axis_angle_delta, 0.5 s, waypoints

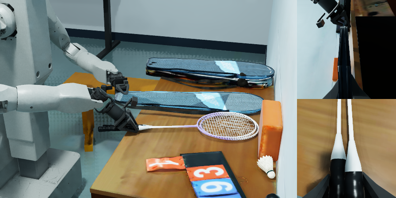R 688 -240 14, 70 22 -68, 31 -95 0, 44. L 543 45 24, 54 -84 -2, -1 1 -100, 10. Camera 1167 -1696 881, -25 87 -43, 96 28 0

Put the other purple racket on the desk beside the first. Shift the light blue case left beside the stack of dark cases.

right position: -0.3 0.2 -0.5; rotation: -0.12 0.99 0.09 1.0; gripper: 0.0
left position: -0.1 2.9 -0.7; rotation: -0.71 -0.28 -0.64 1.4; gripper: 0.0
